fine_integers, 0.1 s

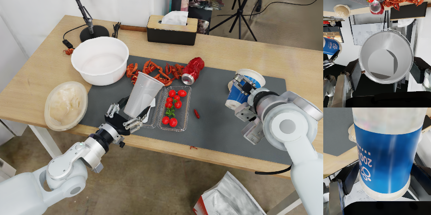R 686 -203 200, 86 12 -50, 14 87 47, 86. L 574 117 164, 91 -42 -1, 42 91 -1, 67. Camera 146 -35 749, 58 11 -81, 19 -98 0
68587,-20295,20048,4469,20751,4276,8577,57439,11672,16387,3287,15536,-3454,6668

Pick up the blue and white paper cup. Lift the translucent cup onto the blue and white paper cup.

67778,-17301,24465,3578,19517,3808,6312,55842,7689,16376,4881,13336,-3249,4932
